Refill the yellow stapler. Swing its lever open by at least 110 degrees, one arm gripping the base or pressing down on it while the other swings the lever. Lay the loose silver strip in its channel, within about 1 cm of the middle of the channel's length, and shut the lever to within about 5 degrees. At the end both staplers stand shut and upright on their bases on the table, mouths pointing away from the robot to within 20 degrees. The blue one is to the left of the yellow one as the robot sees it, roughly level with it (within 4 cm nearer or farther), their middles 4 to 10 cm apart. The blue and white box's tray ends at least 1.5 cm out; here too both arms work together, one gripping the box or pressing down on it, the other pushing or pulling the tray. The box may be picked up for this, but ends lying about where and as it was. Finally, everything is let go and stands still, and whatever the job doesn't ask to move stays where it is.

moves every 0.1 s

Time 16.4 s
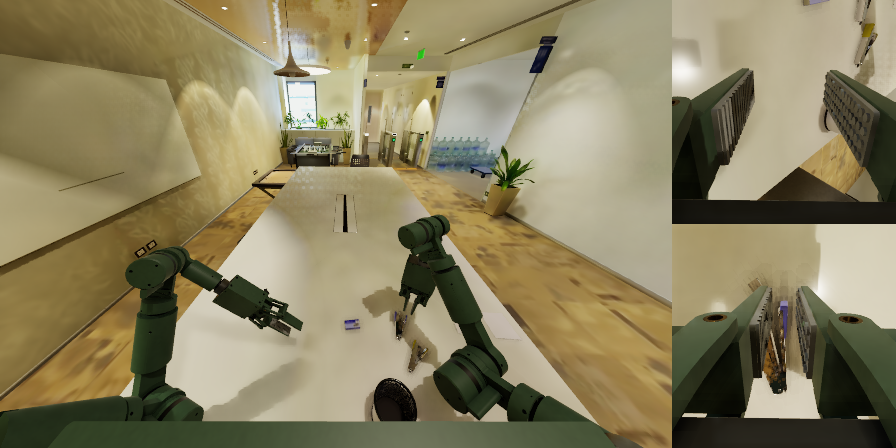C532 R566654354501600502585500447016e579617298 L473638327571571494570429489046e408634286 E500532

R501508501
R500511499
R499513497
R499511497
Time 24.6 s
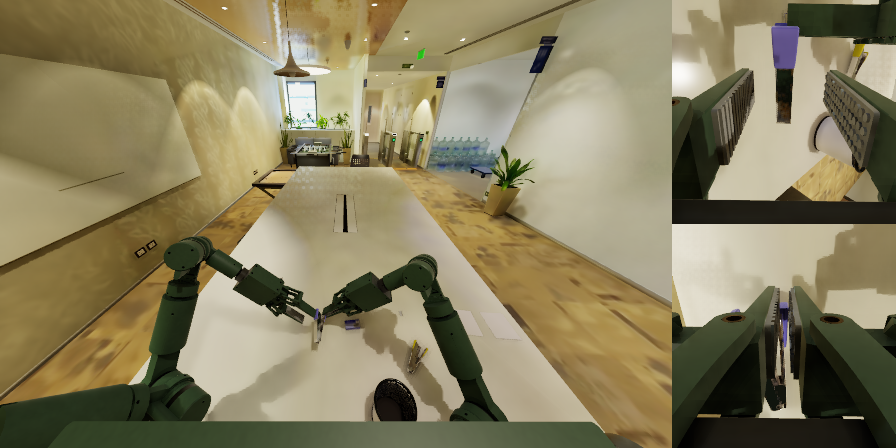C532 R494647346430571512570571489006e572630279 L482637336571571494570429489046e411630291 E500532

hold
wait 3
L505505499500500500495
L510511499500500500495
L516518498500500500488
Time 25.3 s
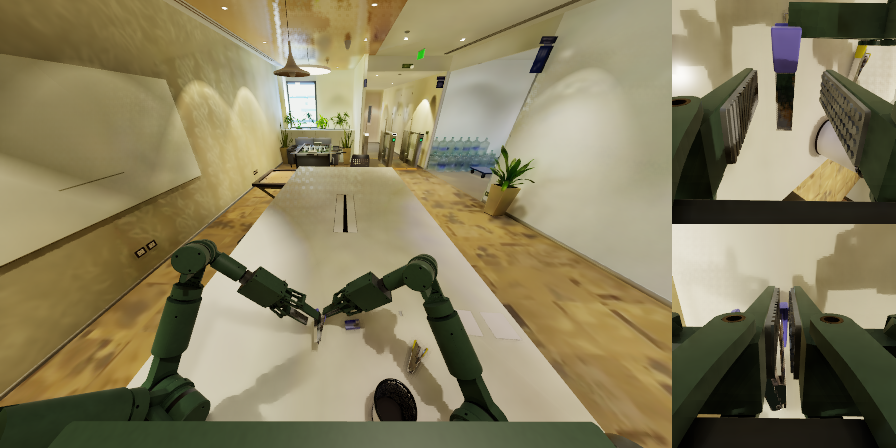C532 R494646346430571512570571489006e572630279 L486640336571571495570429489040e412631290 E500532

L521523498500499500491
L516518498499499500491
L509511498
L504505499500500500468
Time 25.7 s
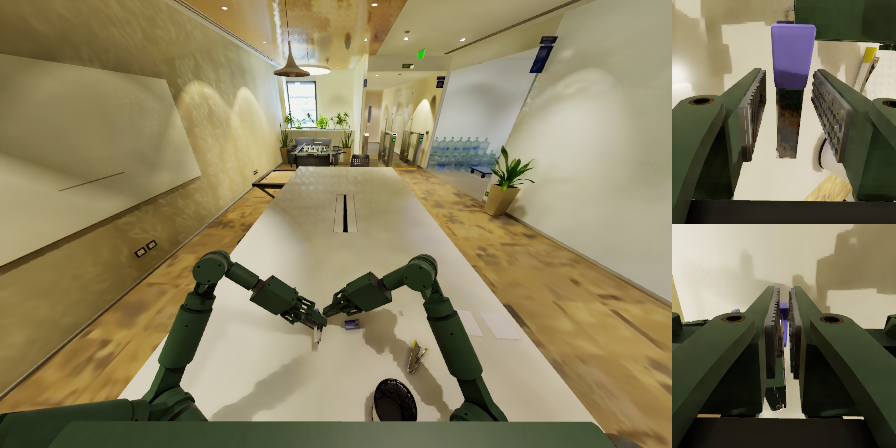C532 R494646346430571512570571489006e572630279 L491647336571570495570429490025e414633286 E500532

L501501499500500500469
L500499500500500500481
L500499500500500500484
L500500500500500500484
L500500500500500500484
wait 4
R500500500500500500514
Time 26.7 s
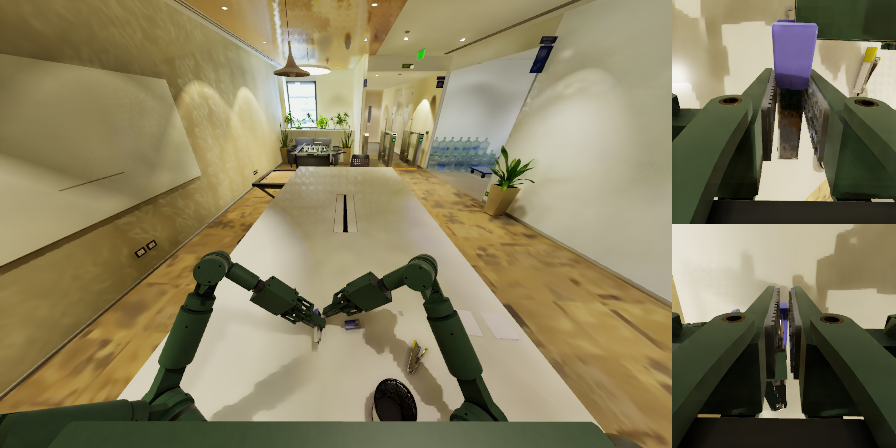C532 R494646346430571512570571489006e572630279 L491647336571570495570429490016e414634286 E500532

R500500500500500500509
R504495502500500500508
R509491504e515498512
R517486506496504499500e517496517
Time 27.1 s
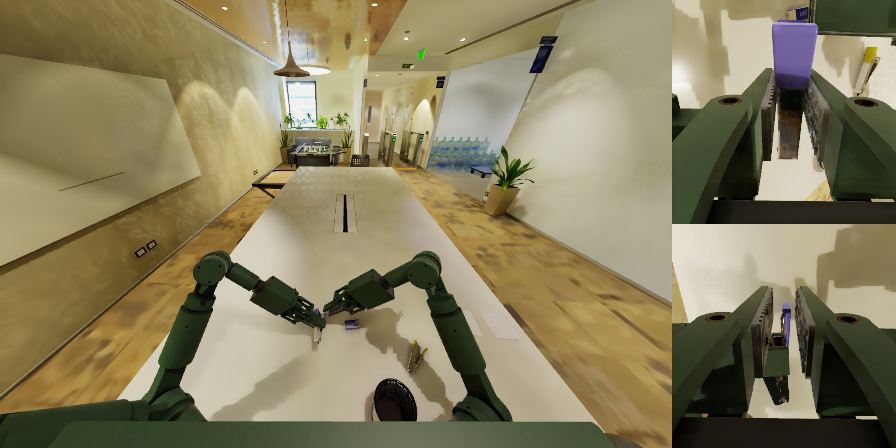C532 R497644347430571511570570486015e574629282 L491647336571570495570429490016e414634286 E500532

R526484508493508498500
R523489507485516498500 L498501500500500504490
R519497504478523497500 L495503499500499507490
R515501501478523496505 L489506499501498513490
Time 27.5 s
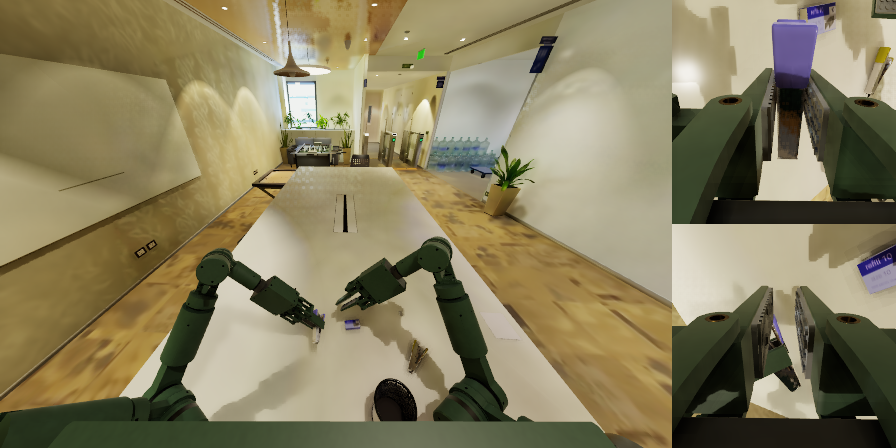C532 R507641349437577510564559451015e574625288 L489649335564577496576436490016e414632288 E500532

R511503500479522497505e500491510 L483509500502497519490
R510503500480521497523e503492511 L481509500502497522490
R511505500480519496520 L480510499502496524490
R510505499480520496521 L480510500502496524490
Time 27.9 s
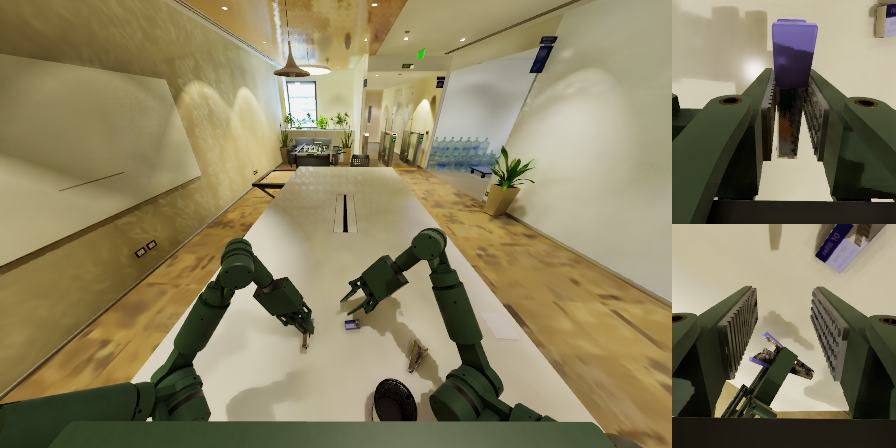C532 R512643349444582504544534417038e573621292 L480654335534594501594466494016e417626295 E500532

R510505499480521496510 L480510499502497523490
R510507499482521492506 L485509500502498519490
R510509498483521488500e499486511 L489509500502498515490
R507511497490515484500e499485511 L493509500501498511490
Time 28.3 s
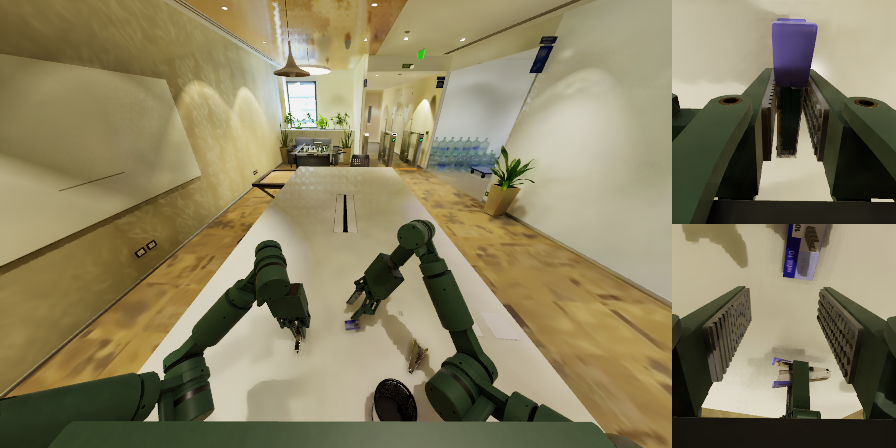C532 R516647348457590497517505402044e571615295 L474659335508600504600492497016e422621299 E500532

R507513498495509481500 L497510500500499508490
R503512497499505481500 L499509500500499505490
R501511497502501481500 L499508500501499504490
R501510497502500482500 L500504500
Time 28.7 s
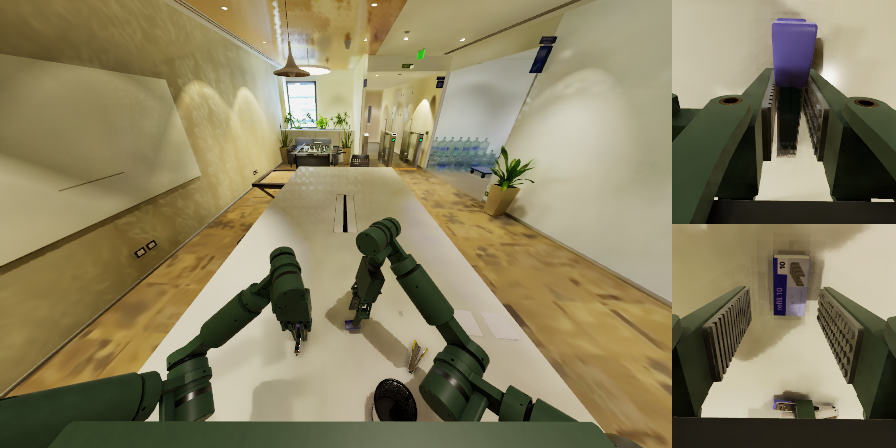C532 R518653347484599498511500401044e565609297 L474662335500600505600500498016e424620299 E500532

R501509498502500483500e490482504 Le505502495
R500506498502500488500e496486505 Le505503495
R501503500501500493500
R501501500500500497500
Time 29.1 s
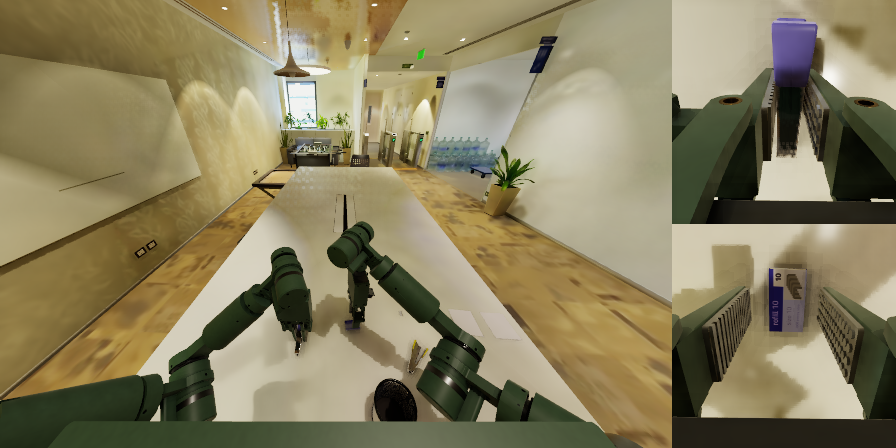C532 R518655346500600500512500401044e562604298 L474662335500600505600500498016e425620298 E500532

hold
hold
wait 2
R500504500 L500500500500500500520
R500508499 L500500500500500500520
